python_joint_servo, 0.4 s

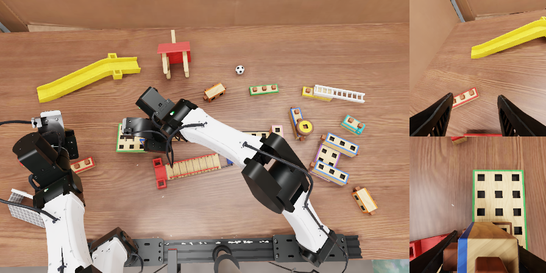R joints 50 130 104 -42 -18 -35, 300 193 74, 1 50 -86, 100 -1 0, 43. L joints 31 62 31 1 0 25, 299 430 169, 74 44 -51, 29 -89 -35, 53. Camera 27 32 872, 34 0 -94, -2 -100 -1
right.servo_j([0.876, 2.261, 1.821, -0.742, -0.323, -0.611])
right.gripper.move(0.043)
left.servo_j([0.543, 1.083, 0.536, 0.014, -0.001, 0.435])
left.gripper.move(0.053)

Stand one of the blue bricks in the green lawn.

right.servo_j([0.877, 2.265, 1.807, -0.730, -0.319, -0.613])
right.gripper.move(0.000)
